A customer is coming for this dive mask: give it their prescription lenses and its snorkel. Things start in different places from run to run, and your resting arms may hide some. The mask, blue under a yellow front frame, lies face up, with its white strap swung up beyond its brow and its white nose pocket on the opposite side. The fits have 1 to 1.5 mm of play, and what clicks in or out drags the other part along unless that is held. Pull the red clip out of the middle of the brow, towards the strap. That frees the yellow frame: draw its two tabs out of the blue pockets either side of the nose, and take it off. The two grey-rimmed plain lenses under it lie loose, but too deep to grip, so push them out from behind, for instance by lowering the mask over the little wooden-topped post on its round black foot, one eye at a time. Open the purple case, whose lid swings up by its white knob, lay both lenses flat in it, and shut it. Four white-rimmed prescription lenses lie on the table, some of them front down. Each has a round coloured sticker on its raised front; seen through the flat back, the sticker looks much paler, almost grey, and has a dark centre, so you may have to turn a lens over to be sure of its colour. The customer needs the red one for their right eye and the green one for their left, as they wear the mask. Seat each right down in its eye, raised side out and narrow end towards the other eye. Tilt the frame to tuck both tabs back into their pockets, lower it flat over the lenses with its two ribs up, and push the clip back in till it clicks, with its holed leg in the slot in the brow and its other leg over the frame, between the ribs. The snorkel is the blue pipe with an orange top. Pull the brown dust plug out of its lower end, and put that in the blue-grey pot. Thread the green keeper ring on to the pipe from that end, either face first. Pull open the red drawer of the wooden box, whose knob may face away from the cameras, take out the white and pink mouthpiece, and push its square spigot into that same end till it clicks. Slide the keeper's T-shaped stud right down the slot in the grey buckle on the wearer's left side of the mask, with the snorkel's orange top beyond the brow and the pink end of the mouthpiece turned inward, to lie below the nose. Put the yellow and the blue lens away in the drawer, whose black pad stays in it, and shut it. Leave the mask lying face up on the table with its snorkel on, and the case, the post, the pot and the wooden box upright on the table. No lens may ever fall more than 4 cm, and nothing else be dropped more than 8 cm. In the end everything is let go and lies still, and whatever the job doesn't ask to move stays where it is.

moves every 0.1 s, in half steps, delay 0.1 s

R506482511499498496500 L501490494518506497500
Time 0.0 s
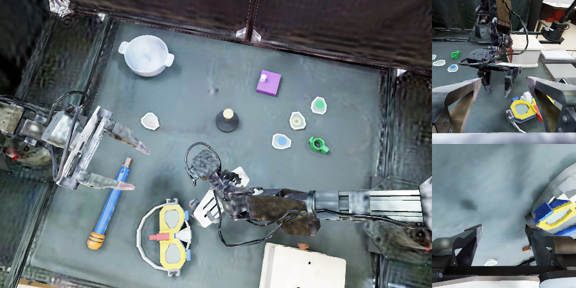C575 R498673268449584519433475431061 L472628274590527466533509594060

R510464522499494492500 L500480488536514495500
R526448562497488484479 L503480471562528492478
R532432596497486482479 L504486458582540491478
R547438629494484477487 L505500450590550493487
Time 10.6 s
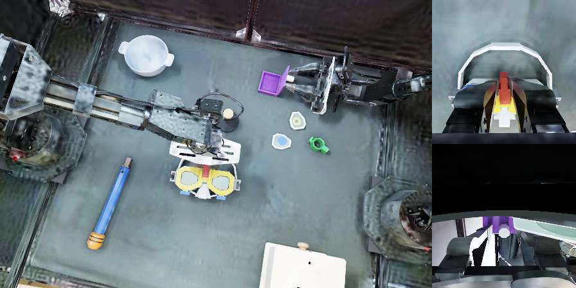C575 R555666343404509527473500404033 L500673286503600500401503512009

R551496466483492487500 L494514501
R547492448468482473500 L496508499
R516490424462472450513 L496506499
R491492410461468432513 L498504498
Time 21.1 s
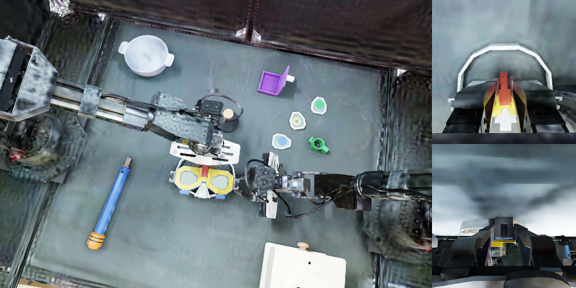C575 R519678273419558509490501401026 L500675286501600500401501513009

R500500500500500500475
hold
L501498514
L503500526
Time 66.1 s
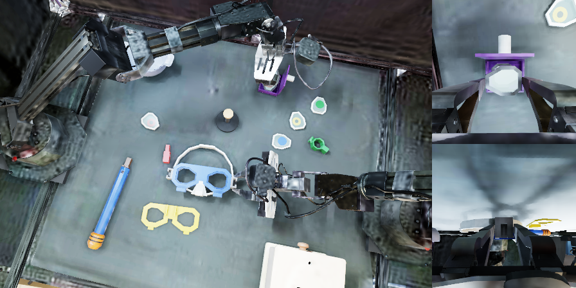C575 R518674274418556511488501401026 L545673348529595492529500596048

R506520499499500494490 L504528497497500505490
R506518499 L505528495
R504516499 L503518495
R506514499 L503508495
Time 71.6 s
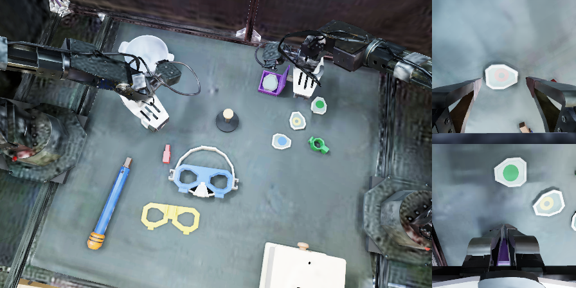C575 R560670339501600500472500404000 L462675317505600501430503571060

R452496505
R452498505
R452502505
R452506507
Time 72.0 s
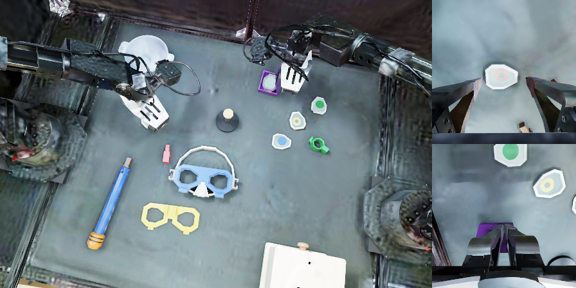C575 R554669340501600500472500404000 L462675317505600501429503571060

R452514505
R454520507
R458528506
R462534505
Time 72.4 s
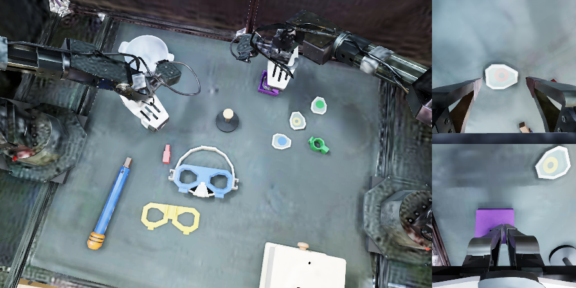C575 R545671343501600499472500404000 L462675317505600501429503571060

R472534501
R478532502
R484530501
R488528500
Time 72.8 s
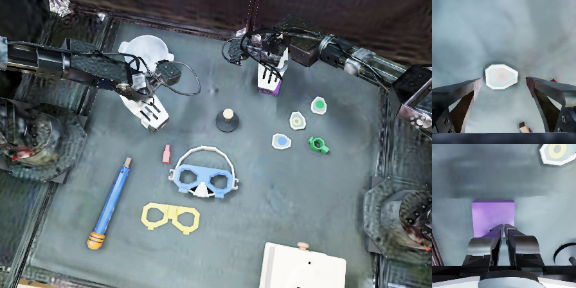C575 R542676343501600499472499404000 L462675317505600501429503571060

R492518500
R493512497
R493506497
R495508497
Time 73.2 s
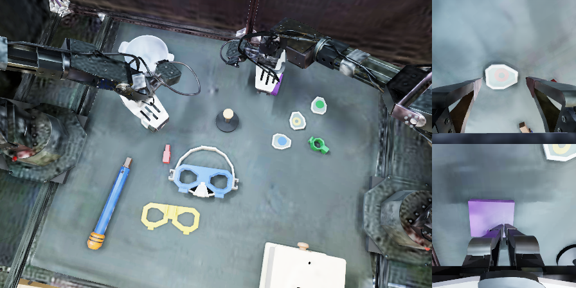C575 R541677344501600499472500404000 L462675317505600501429503571060

R495506495
R495506497
R495504497
R497504496
R497504496
R499506496
R499506496
R499482496
R499460496
R519434490500526502500
R539414491503552506500
R570422481503582506540
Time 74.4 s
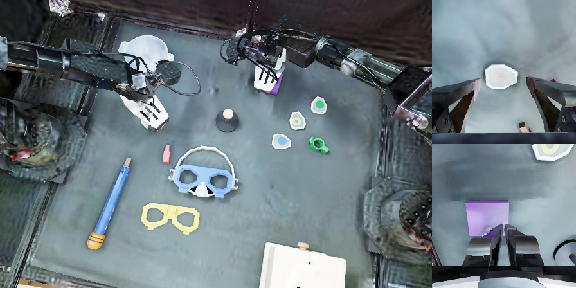C575 R542671341502600499459500409000 L462675317505600501429503571060

R599448475503600506540
R615474474503608506540
R619490471503608506520
R616508470501604506507
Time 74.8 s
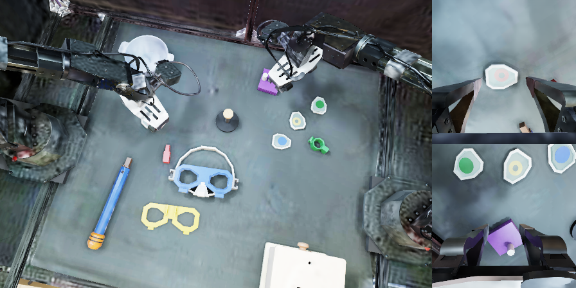C575 R556666337500600500417500445046 L462675317505600501429503571060

R610518469503600506500
R593530474503586504500
R576536480503572504500
R554540486500548502500
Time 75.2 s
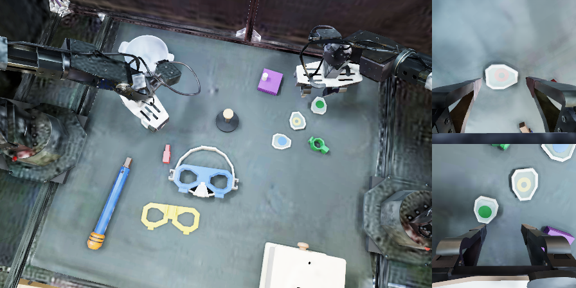C575 R573670332498600502400498501049 L462675317505600501429503571060

R537536491500532502500
R524522496500516500500
R515512495500508498500
R515506495
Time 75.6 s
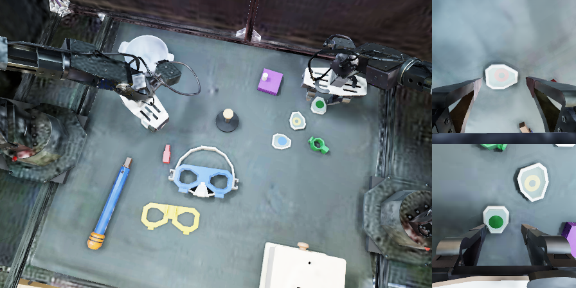C575 R577675331497600504402497520049 L462675317505600501429503571060

R516506497
R513506495
R513506495
R512504498
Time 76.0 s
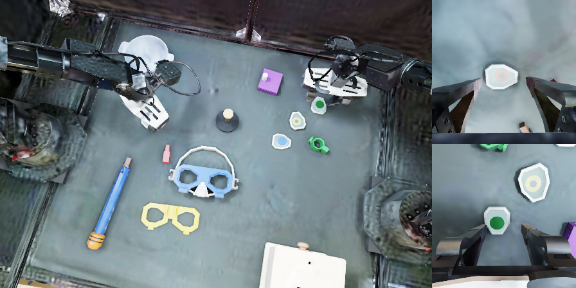C575 R578675331498600503402497520049 L462675317505600501429503571060

R508502500
hold
hold
hold
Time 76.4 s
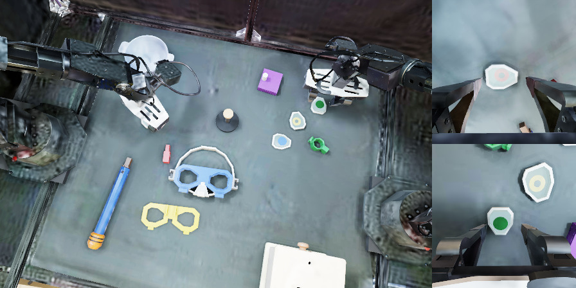C575 R579676331499600503402498521049 L462676317505600501429503571060

hold
R504510497498500498500 L498508498500500502500
R503518495496500499500 L493520497499500504500
R504528491493500497500 L493528497497500507500
R504532491491502496500 L491530498498500509500
R503522493493500497500 L494520499
R502512498 L496510499
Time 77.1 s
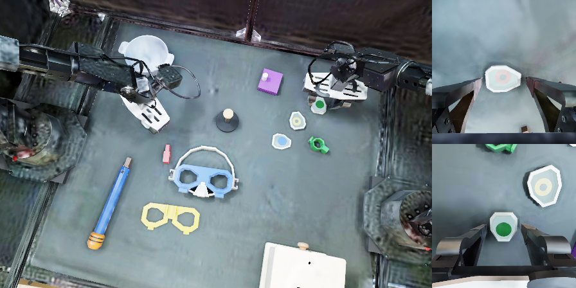C575 R580679330500600500402500521049 L461679316502600500429501571060

R500506500 L500504498
R498504498
hold
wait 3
R498500500500500500460 L498500500500500500460
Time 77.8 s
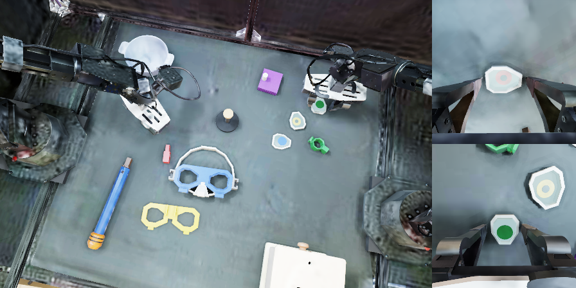C575 R580680329501600499402501521049 L461680316501600500429501571060

R498500500500500500460 L500500500500500498460
R498500500500500500464 L500500500500500498460
R500500500500500500467 L500500500500502500460
R498500500500500500467 L500500500500502500460
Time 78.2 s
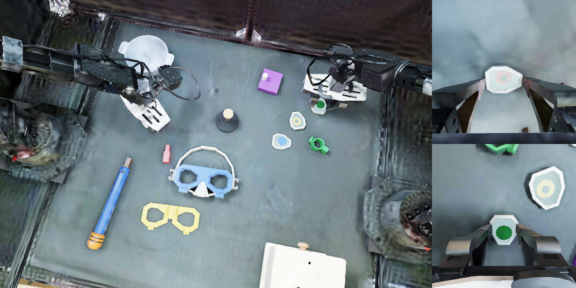C575 R580680329501600498402501522034 L461680316501600500429501571049

R498500502500500500467
hold
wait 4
R495478497500494500490
R490456492500490500490
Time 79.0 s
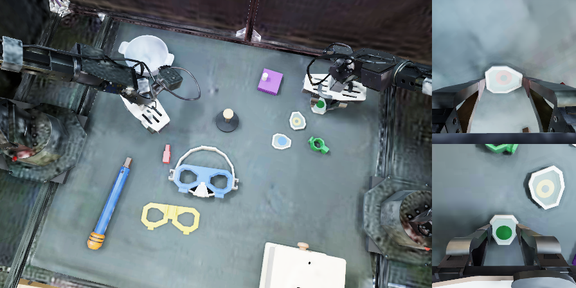C575 R580680329501600498402502521034 L461680316501600500430501571049

R459434469498468498490
R427418451498448498490
R396422424497428496490
R381432409495420497490
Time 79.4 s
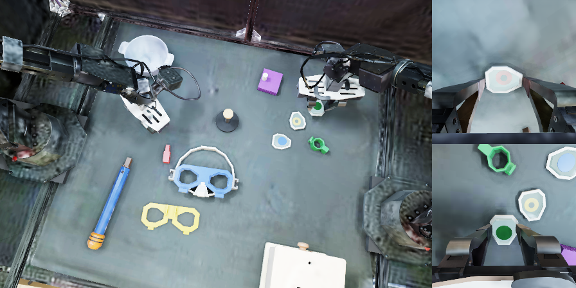C575 R570670321504600494400504494034 L461680316501600500430501571049

R373444400495418497490
R371452398493418497490
R370466396493418495490
R370476396493418493490
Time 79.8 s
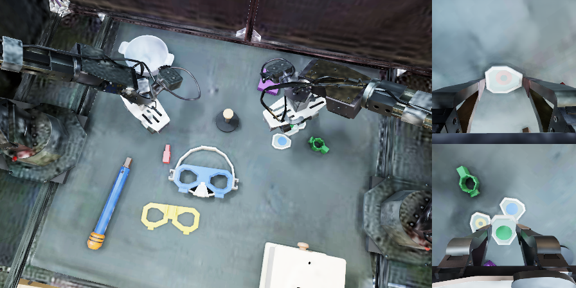C575 R547663304510599493416505445034 L461680316501600500430501571049

R373486398493420495490
R378492403493422495490
R392500415493430495490
R402502423495436497490
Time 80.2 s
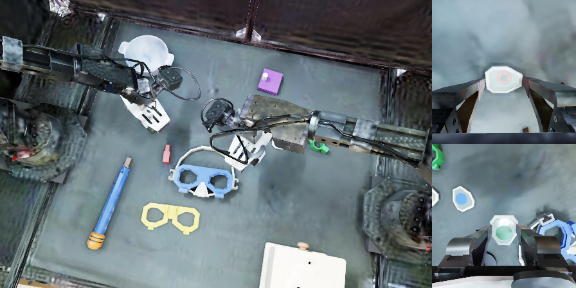C575 R528662288516598494447503415034 L461680316501600500430501571049

R419508436495444497490
R431512446496452499490
R452516462498464498490
R465518476498474500490
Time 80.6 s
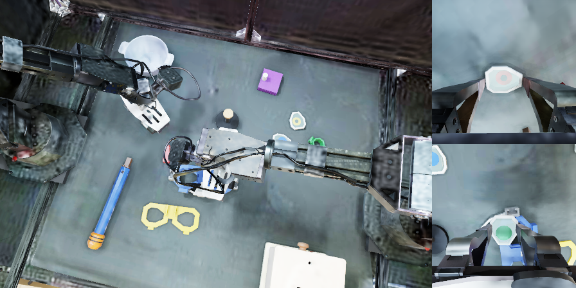C575 R514666277521598496481501402034 L461680316501600500430501571049

R481508487500486502490
R489498496500494502490
R494490499
R496490499
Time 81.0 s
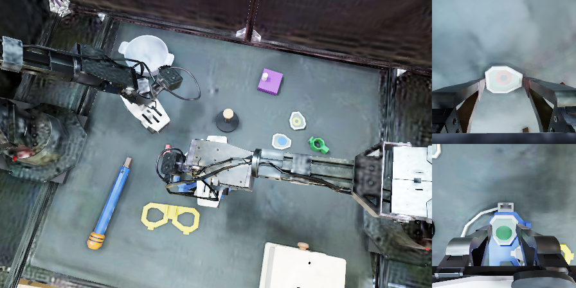C575 R512669275522597497486500401034 L461680316501600500430501571049

R496488499
R498490498
R498490498
R498490498
R497490496
R498490498
R496492501
R498492500
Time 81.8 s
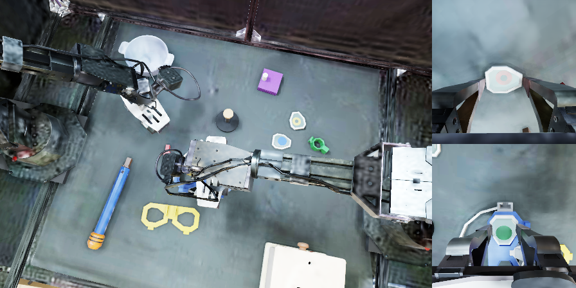C575 R512668275522597497487500401034 L461680316501600500430501571049

R500494500
hold
hold
hold
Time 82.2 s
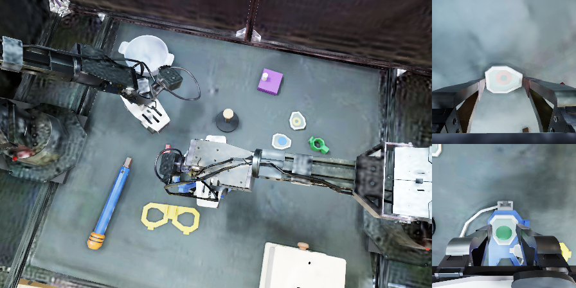C575 R511667275521598497487500401034 L461680316501600500430501571049

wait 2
R502508498
R504516497499500496490
R507524497499500494490
R510532498499500492490
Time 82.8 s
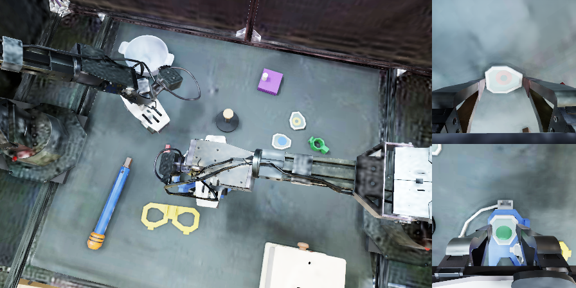C575 R511668275521598497487500401034 L461680316501600500430501571049

R510530498499500492490
R510528498499500492490
R507526497499500492490
R508524499499500492490
R510524498499500492490
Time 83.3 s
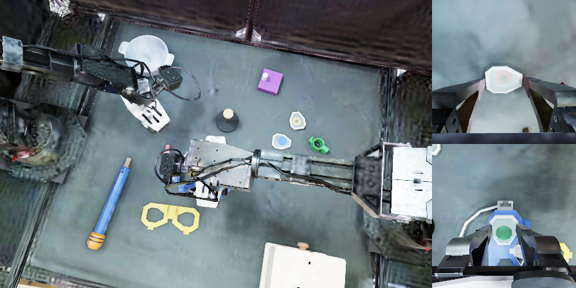C575 R511669275522598497487500401034 L461680316501600500430501571049

R508522499499500494490
R506516497
R504510499
R504506499
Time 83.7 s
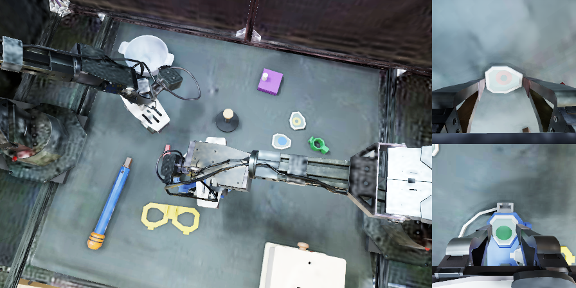C575 R512671275524597497487500401034 L461680316501600500430501571049

R502504500
R502502500
hold
hold
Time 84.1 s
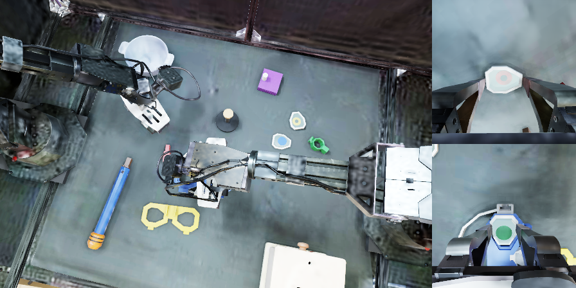C575 R512671275524597497487500401034 L461680316501600500430501571049

R494498499500500502490
R490500500501500506490
R486500501501500508490
R486502501501500508490
R486502501501502506490
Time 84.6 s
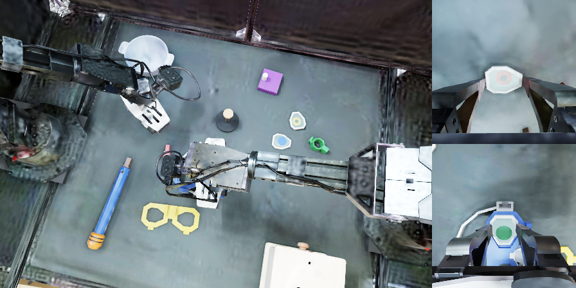C575 R511672275522598497487500401034 L461680316501600500430501571049

R486500501501502508490
R490500500
R494498499
hold
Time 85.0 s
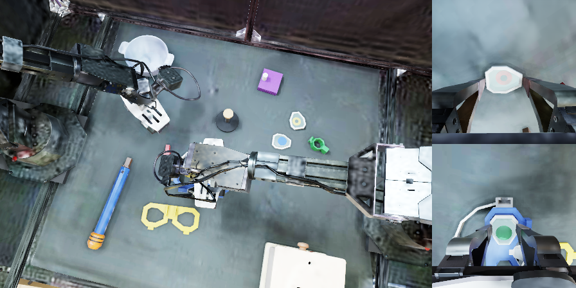C575 R509672275519598498487500401034 L461680316501600500430501571049

R498496498
hold
R496496501
hold
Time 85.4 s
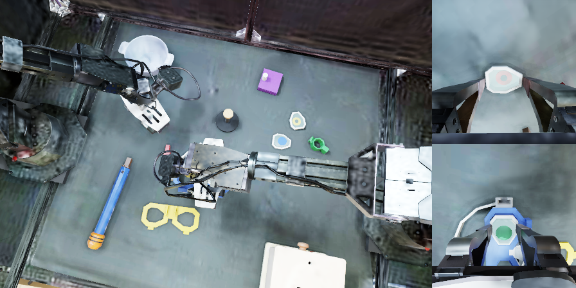C575 R509672275519598498487500401034 L461680316501600500430501571049

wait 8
R500498500500500500514 L502478498501504494490
R500498500500500500505 L503456495502508487490
L517428481509530460490
L526414465515552438490
R500474500501500504500 L537414446522570425490
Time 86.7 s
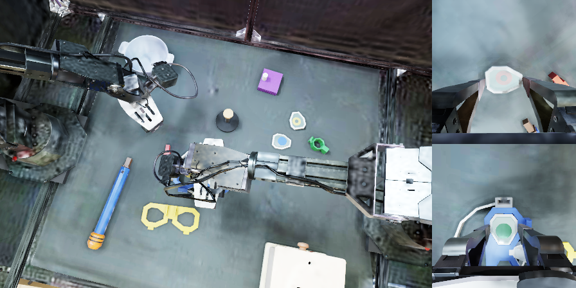C575 R509672275519598498487500401039 L462672315515599502439508579049

R500454498499500506500 L541422437526576424490
R502424487499500539500 L543434429531578429490
R501408475499502571500 L545440426536578432490
R504410469503504593511 L547448418543580435490
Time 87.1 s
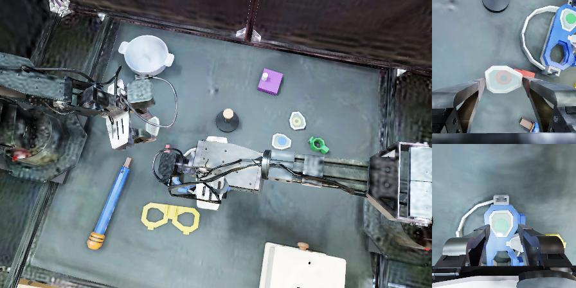C575 R509664273505600497486498401039 L469660304557582500487509599049

R509426464504506597511 L551450415547578436490
R513446461506506595508 L554454408555574439490
R514458455507506590500 L557458404560572440490
R516468454508508584500 L559466401566560441490
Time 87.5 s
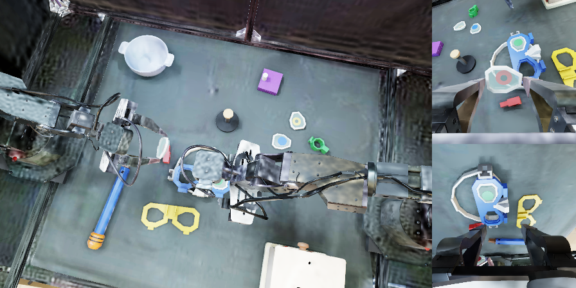C575 R509647266442581502485492401050 L479650287583554485538466586049

R516474456509508580500 L561470401568554440490
R516482454510506575500 L564474400572544439490
R518486456513508571500 L573470401576538437490
R519494460516510564500 L575466402573526435490
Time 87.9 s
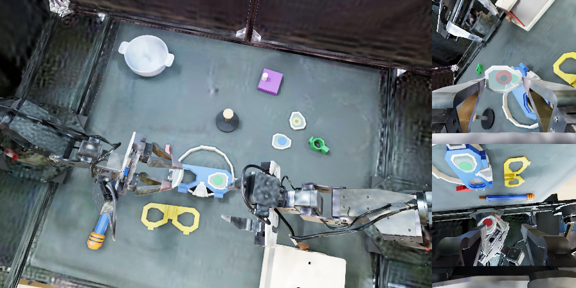C575 R511640258410543509486490402050 L490647270592532477539419543049

R521500461519510559500 L576466408569518434490
R520518468524512550500 L571468425556506442490
R521526470527512546500 L566470441545500449490
R515530483521508525500 L558476462524496465490
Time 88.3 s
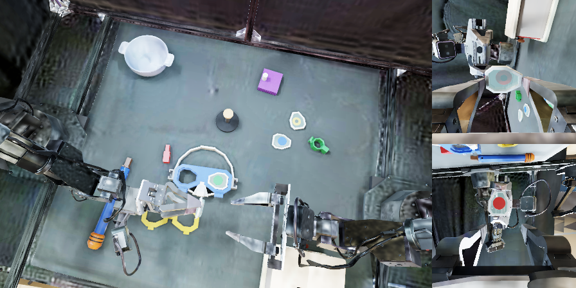C575 R513637251402506518482496402050 L501643256597509478509400503049

R511528494512504508500 L548480477508496480490
R509530502506502497500 L530484488500498492490
R507530505505502493500 L517484495497498494490
R507532505504500491500 L510488500
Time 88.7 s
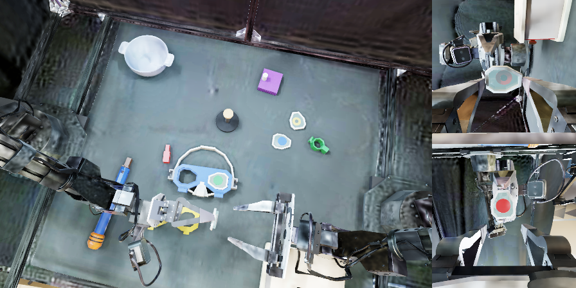C575 R514636250402498520480498402050 L507643253598503479503400498049

R507532503504500491500 L509488502
R504524501503500493500 L506486501
R502514500 L506486501
R502506502 L507486503
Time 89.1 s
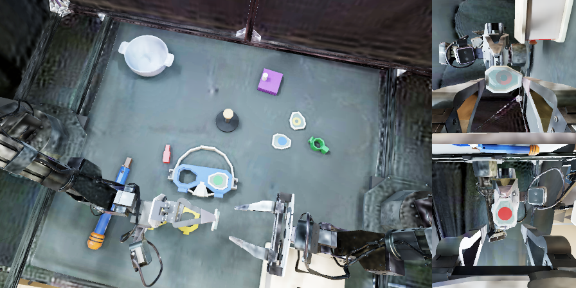C575 R514640250402501520480500402050 L507642252598502479502400498049

L505492503
L502494502
L500496500
hold
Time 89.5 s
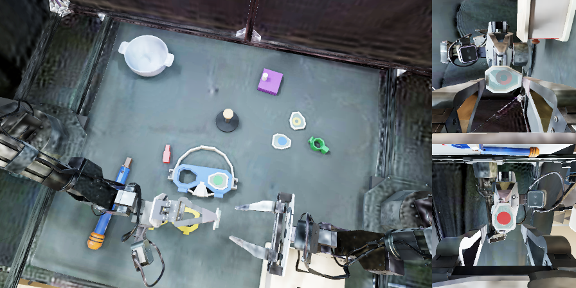C575 R515640250402502520480500402050 L508641253598501480501400499049

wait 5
R488498502
R478498504
R471496506
R467492508
R467492506
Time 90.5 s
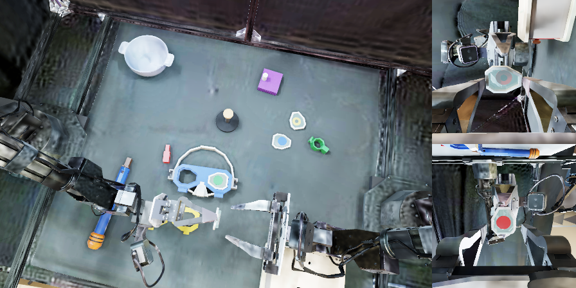C575 R512641251402502520480500402050 L508641253598501480501400499049

R467492506
R474492505
R484492503
R492494500
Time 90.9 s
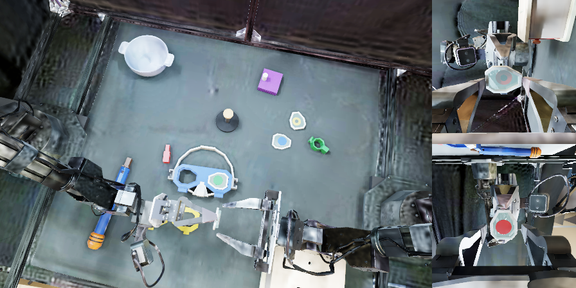C575 R508641251402503520480500402050 L508641253598501480501400499049

R492492501
R494492501
R494492501
R494494501
R496496503
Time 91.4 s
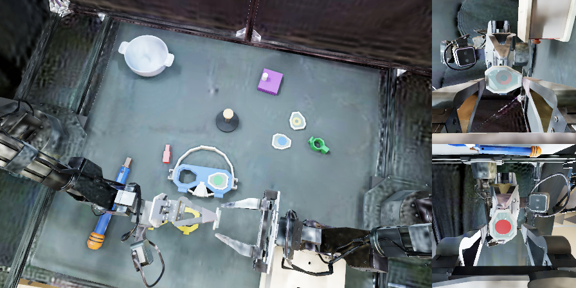C575 R508640251402502520480500402050 L508641253598501480501400499049

hold
hold
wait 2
R500500500500498500485
R500500500500498502485
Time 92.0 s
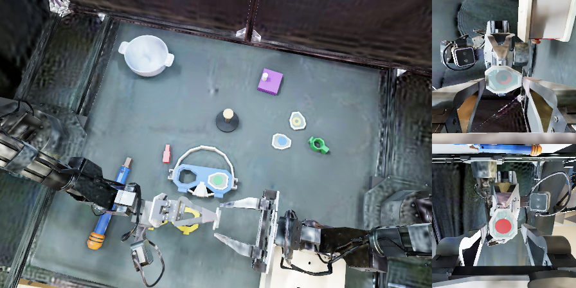C575 R507640251402502520480500402044 L508641253598501480501400499049

R500502500500500500491
hold
hold
hold
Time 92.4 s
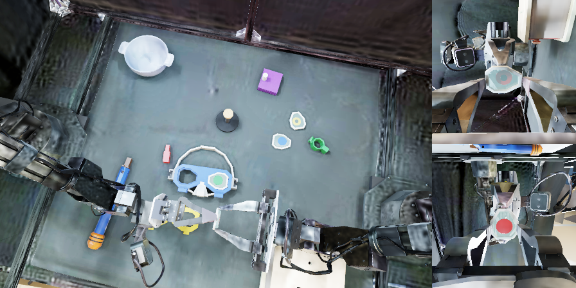C575 R507640252402501520480501402036 L508641253598501480501400499049

R498500500
R494500499
R496500501
R496498501
R496500501500500500464
R496498501500500502464
R496500501500500500467
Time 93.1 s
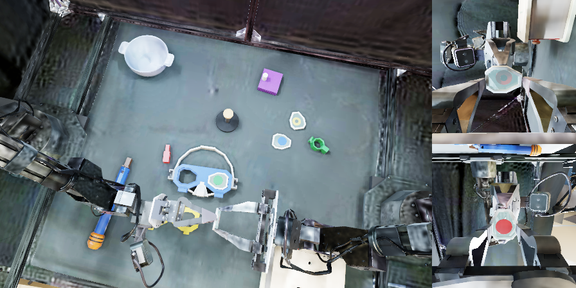C575 R507640251402502519481501402033 L507641253598501480501400499049

R496498501500500500467
R496498501500500500467
R496498503
R496498503
R496498503
R496498503
hold
L503498504
hold
L503498504
R498498502 L503498504
R498498502 L503498504500500500514
L503498504500500500511
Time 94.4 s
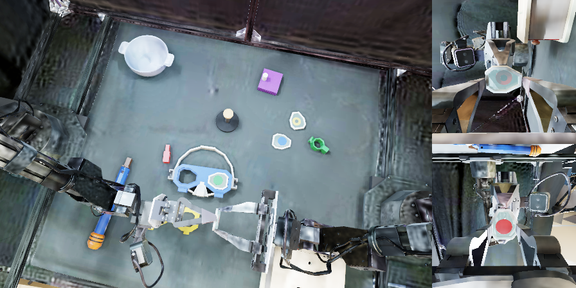C575 R507640251402502519481501402033 L507641252598501480501400499049

L503498504500500500509
hold
hold
hold
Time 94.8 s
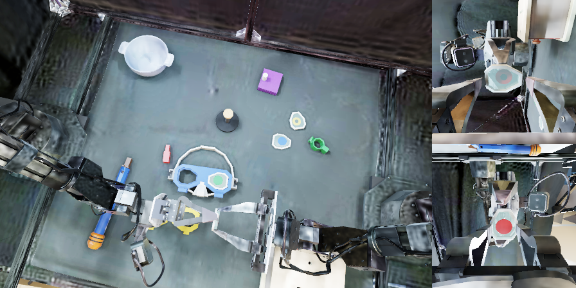C575 R507640251402502519481501402033 L508641253598501480501400499058

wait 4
L476500504498500500500
L455502509494502503500
L429508503462506524500
L416514496431512544500
